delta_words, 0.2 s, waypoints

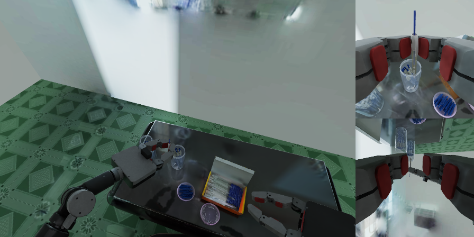R 269 651 185, -78 36 51, -55 0 -84, 34. L -26 664 435, 67 34 67, 70 1 -71, 13. Base. Camera 944, 0 74 67, 100 -1 0

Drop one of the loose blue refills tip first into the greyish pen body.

R right 1 away 1 close 2 L left 1 down 1 away 2 tipaway 0 close 1 B500500500
